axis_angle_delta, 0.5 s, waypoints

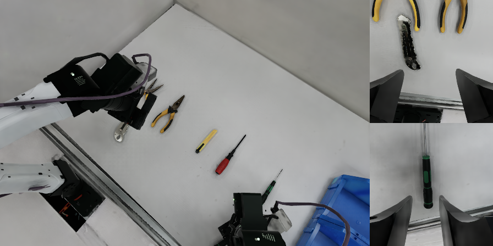R 193 -150 44, 15 -7 -99, -35 -94 2, 40. L 269 275 138, 40 7 -91, 15 -99 -1, 78. Camera 155 -24 759, 28 24 -93, 63 -77 -1

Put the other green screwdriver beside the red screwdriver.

right position: -0.8 -0.2 -1.8; rotation: -0.12 0.35 0.93 1.2; gripper: 4.0
left position: 0.0 0.0 0.0; rotation: 0.01 0.91 -0.40 0.1; gripper: 7.8
